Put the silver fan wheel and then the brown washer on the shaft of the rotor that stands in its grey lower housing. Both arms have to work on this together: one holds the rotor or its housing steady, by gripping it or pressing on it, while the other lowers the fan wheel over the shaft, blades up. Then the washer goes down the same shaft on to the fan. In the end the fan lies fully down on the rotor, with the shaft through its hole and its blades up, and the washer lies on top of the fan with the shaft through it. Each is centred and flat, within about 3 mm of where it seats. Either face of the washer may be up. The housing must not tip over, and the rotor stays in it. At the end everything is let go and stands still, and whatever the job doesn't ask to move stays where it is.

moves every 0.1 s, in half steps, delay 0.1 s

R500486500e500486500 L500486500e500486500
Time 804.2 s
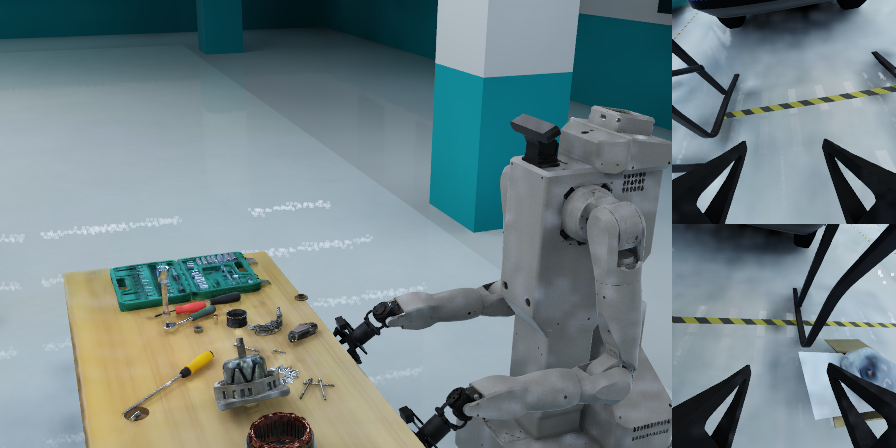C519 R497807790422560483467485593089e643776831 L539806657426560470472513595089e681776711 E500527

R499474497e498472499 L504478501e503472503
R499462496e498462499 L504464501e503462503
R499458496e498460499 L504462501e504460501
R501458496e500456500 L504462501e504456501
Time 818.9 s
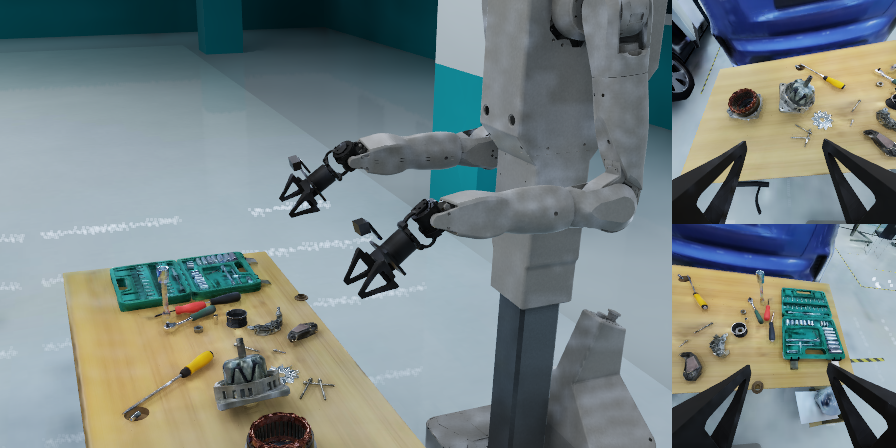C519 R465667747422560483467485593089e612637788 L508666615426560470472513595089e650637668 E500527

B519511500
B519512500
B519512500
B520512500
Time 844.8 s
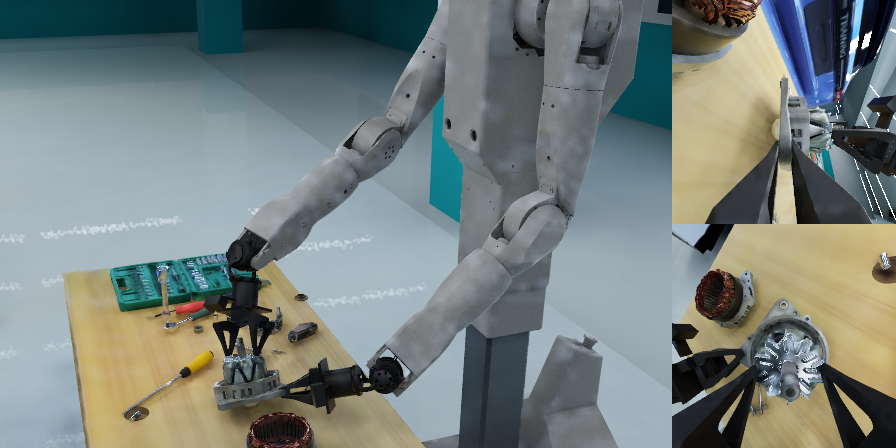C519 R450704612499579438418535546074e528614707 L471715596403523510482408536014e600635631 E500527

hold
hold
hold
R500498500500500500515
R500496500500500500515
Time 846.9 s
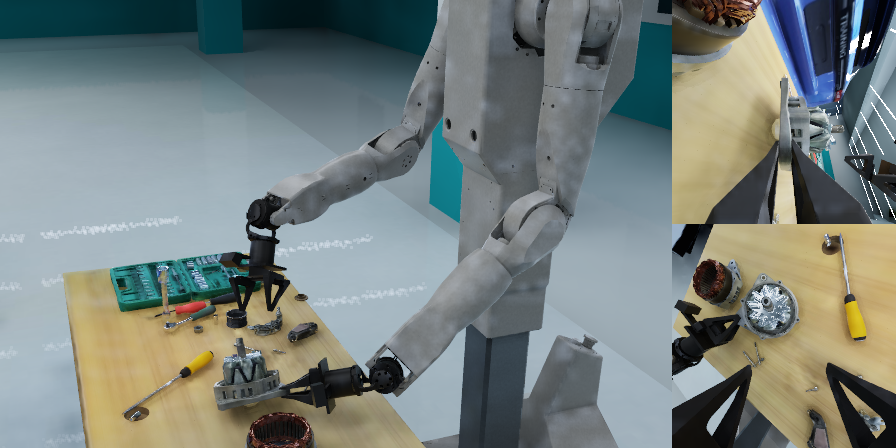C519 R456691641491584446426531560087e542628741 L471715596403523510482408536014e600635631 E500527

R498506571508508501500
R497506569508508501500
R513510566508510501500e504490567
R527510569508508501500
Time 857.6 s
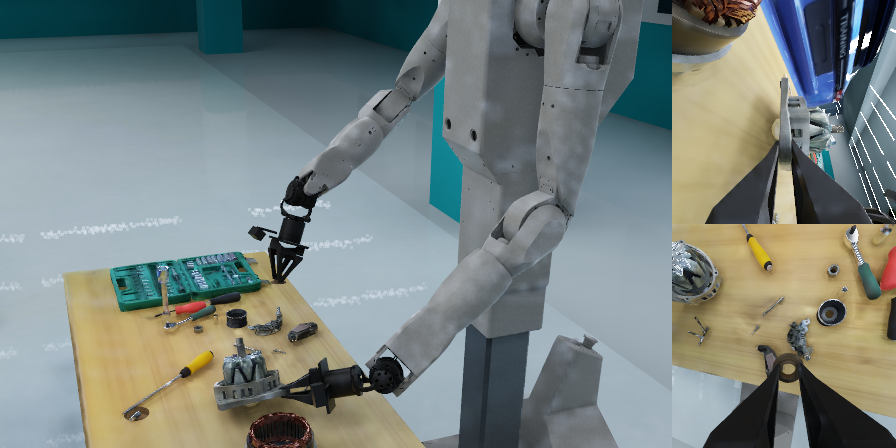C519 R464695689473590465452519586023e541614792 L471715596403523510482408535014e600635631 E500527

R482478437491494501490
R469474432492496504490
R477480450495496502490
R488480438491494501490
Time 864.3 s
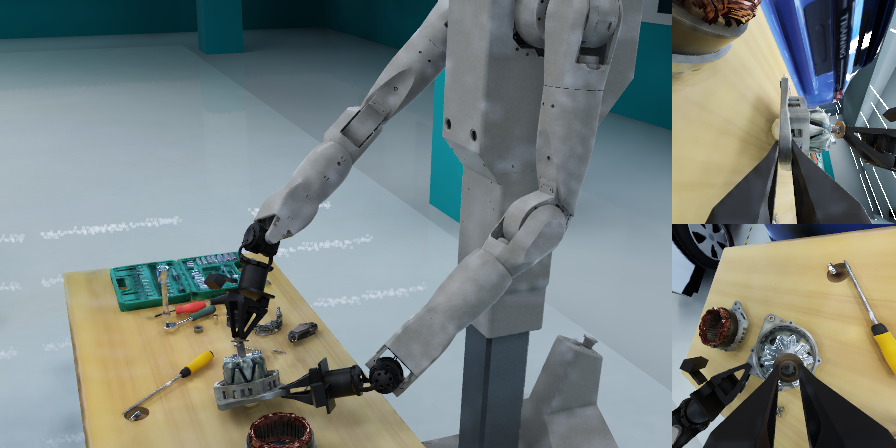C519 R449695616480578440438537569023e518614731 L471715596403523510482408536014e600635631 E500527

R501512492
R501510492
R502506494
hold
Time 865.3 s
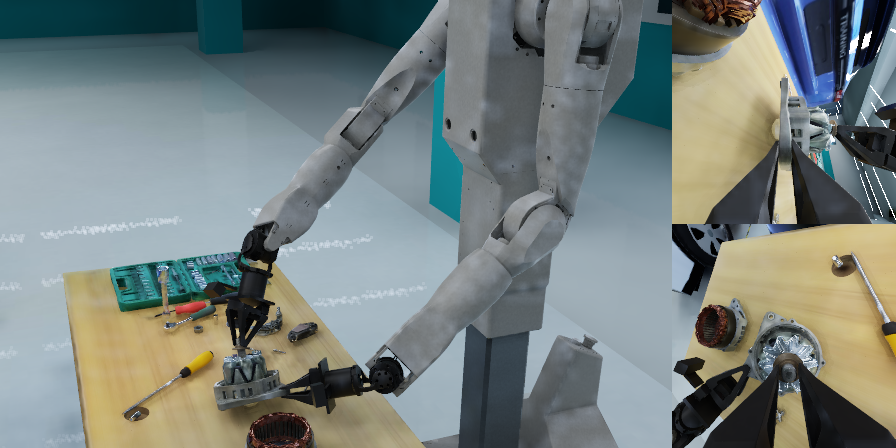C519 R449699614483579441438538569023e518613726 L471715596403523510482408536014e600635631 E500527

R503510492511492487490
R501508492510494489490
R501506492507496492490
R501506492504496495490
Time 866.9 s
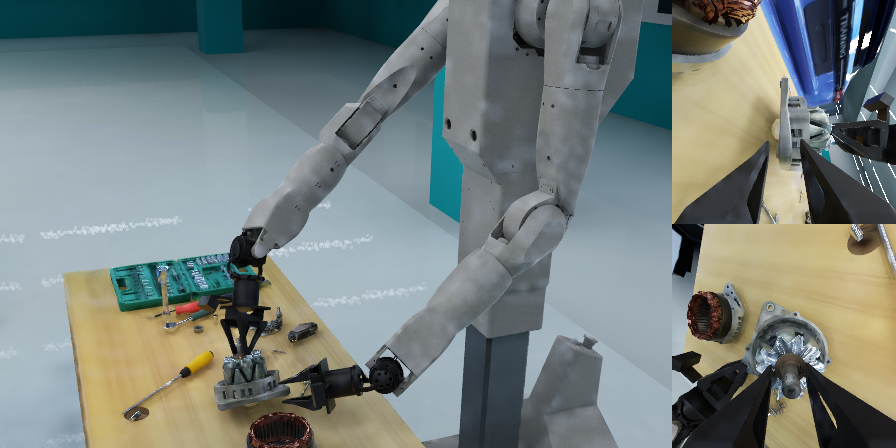C519 R450702612495584446438539568039e516608716 L471715596403523510482408536037e600635631 E500527

R495486509
R492474510
R487452519 L503498499
R480436533 L504498499
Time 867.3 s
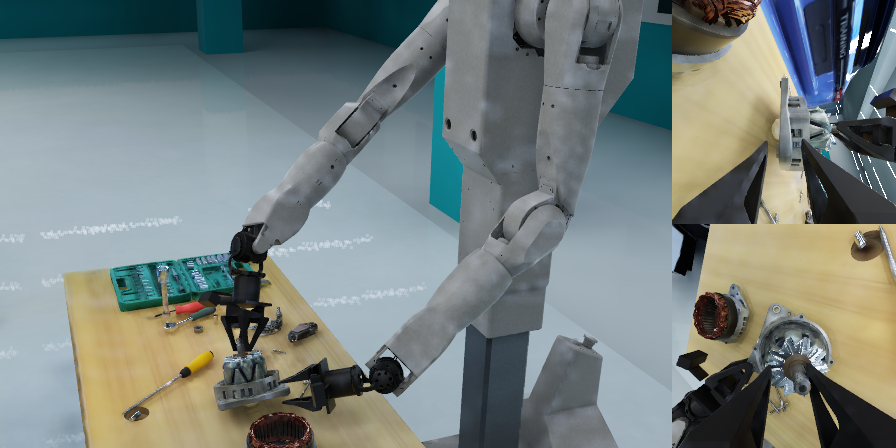C519 R451700611495584446437539567040e515608717 L471715596403523510482408536039e600635631 E500527

R478430539 L515494499
R478432539 L528490497
R483450530e473480552 L550482496
R491466520e474478538 L563482494
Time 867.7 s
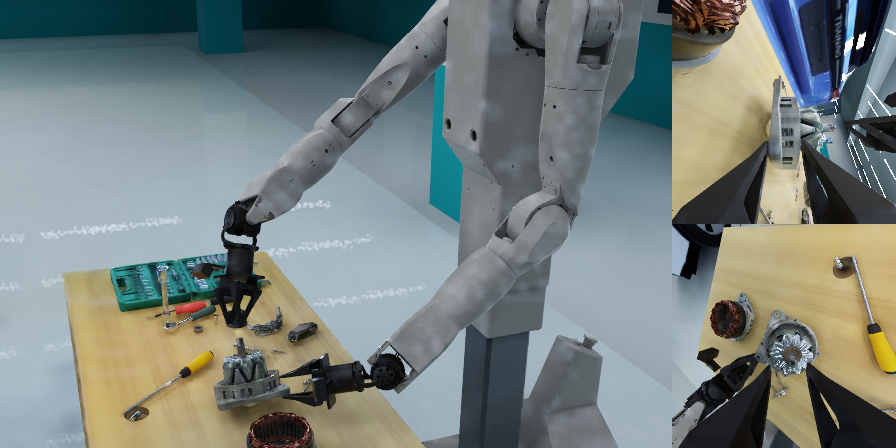C519 R447685617495584446437540567041e512608729 L473711596403522511483408536039e604636632 E500527

R492484516 L551486494
R484484509 L537482496e549500498
R494494504 L525472496e543500498
R497496503 L519464494
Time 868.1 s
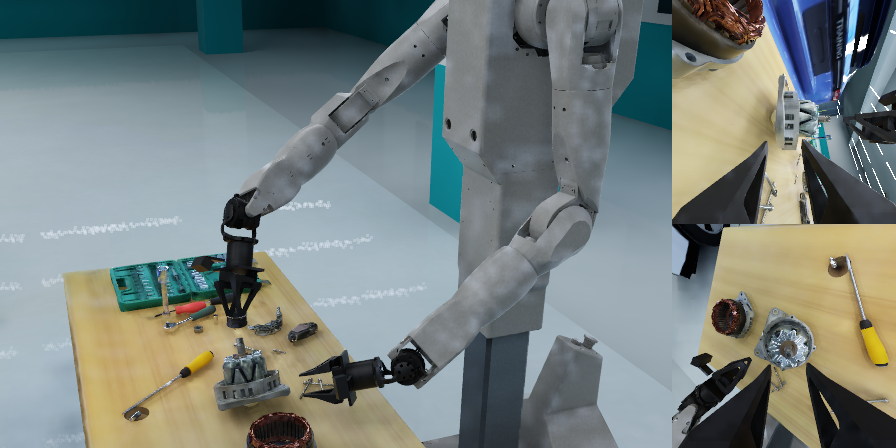C519 R447683620495584446437539567041e509606734 L482709596403524510481408535039e615637634 E500527

R497496503e482480509 L518476498
R497496503e480476510 L516482497
R490490503 L515494499
R486488504 L512494496
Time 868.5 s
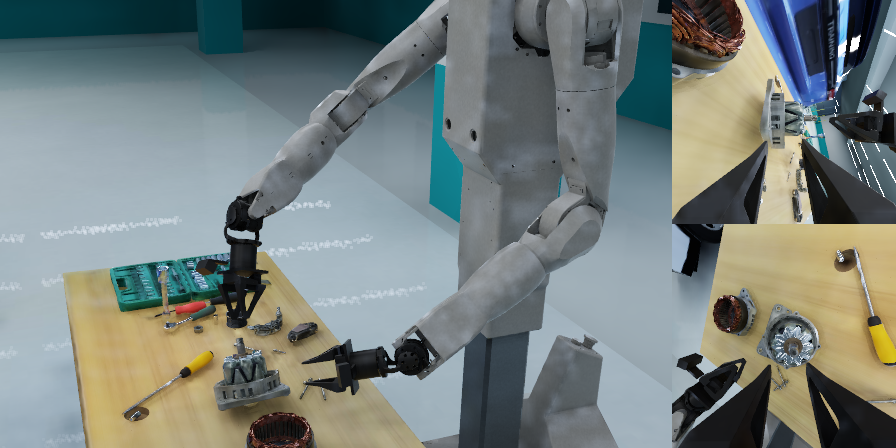C519 R448684619496584446437540567041e508604734 L484703596403522510483408536039e620637634 E500527

R498500506 L508488494
R506504502 L508482494
R505502498e484480503 L510486495
Re482478504 L511490498
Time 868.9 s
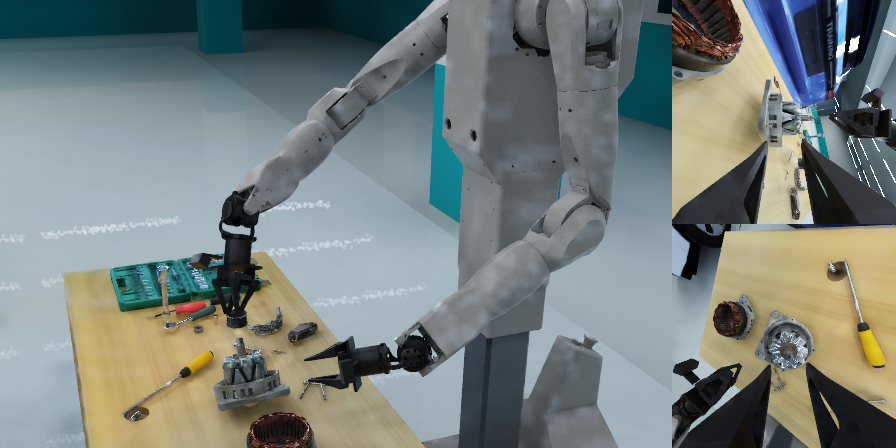C519 R446683619495584446437539567041e506603734 L485701595403522510483408536039e622637635 E500527

R497496503 L510494497
R487486500 L506496496
R495496502 L503498497
R506504502 L503500497
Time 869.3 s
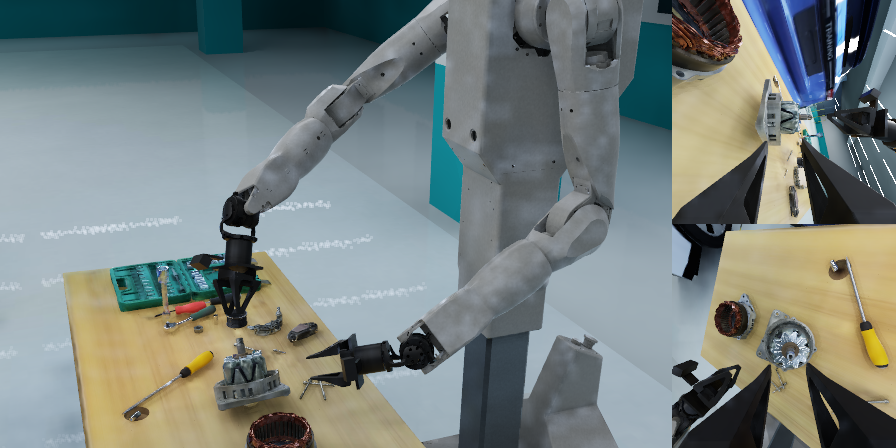C519 R446682619495584446437540567041e505601735 L486700595403522510483408536039e624637635 E500527

R506504500 L503500497
R504500499 L503498497
hold
hold
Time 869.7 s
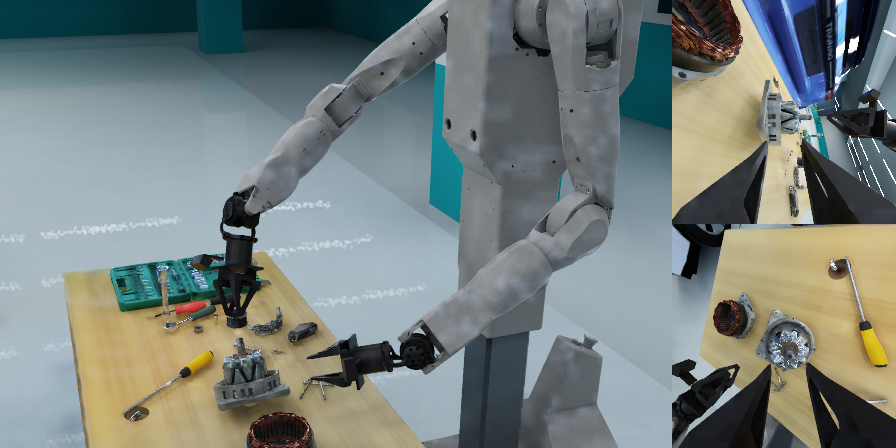C519 R446682619495584446437539567041e504601735 L486700595403522510483408536039e624637635 E500527

hold
hold
hold
hold
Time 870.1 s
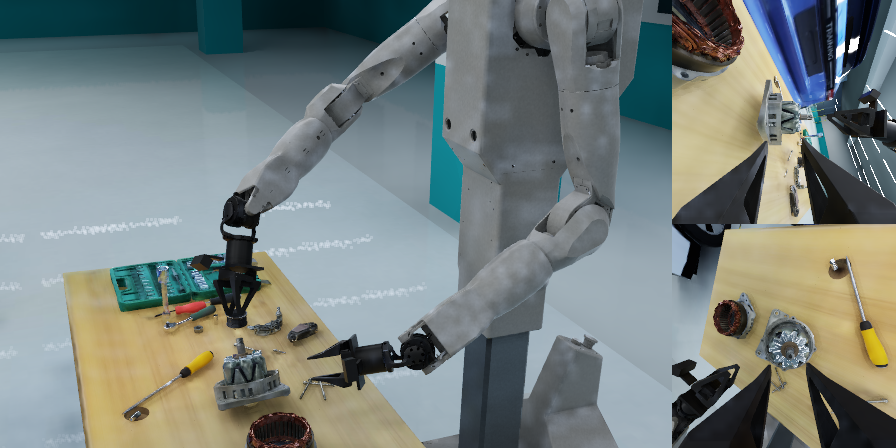C519 R446682619495584446437539567041e504601735 L487700595403522510482408536039e624637635 E500527

hold
hold
hold
hold
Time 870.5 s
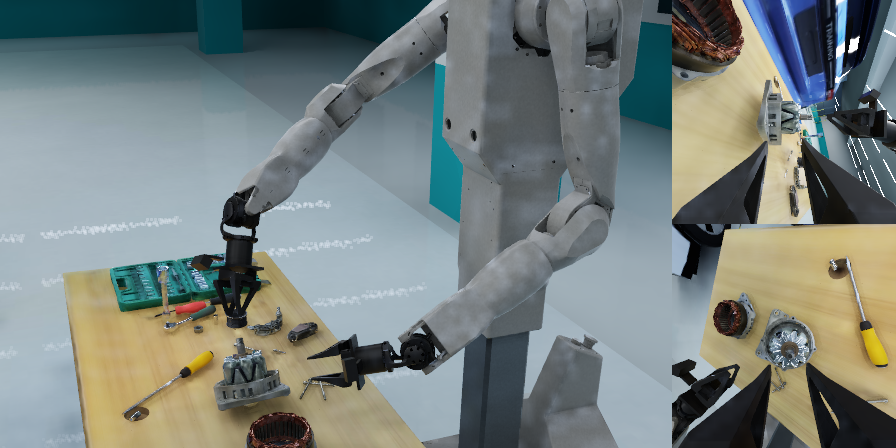C519 R446682619495584446437539567041e504601735 L486700595403522510483408536039e624637635 E500527

hold
hold
hold
hold
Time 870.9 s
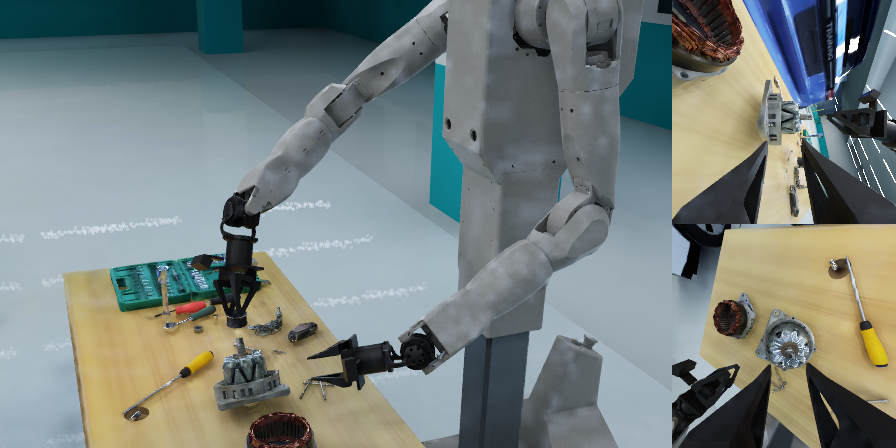C519 R446682619495584446437539567041e504601735 L486700595403522510482408536039e624637635 E500527

done
